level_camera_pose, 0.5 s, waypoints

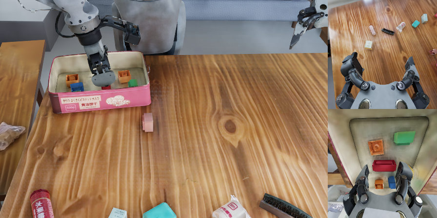R -148 490 745, 24 97 4, 17 0 -99, 79. L 318 309 557, -17 59 -79, -97 2 22, 121. Camera 524, 1 63 78, 100 -1 0
R463622436524597504517500401079 L580577389483559421403502522121

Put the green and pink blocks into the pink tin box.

R465610431524597504517500401078
